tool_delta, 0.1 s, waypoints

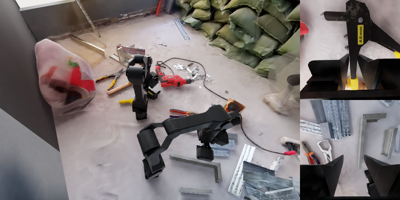R 231 684 272, 0 100 0, -21 0 -98, 52. L -27 800 719, 0 100 0, -67 0 -74, 16. Camera 825, 0 79 61, 100 0 0

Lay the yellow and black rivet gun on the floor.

R500500500500500499501 L500500472500499500484
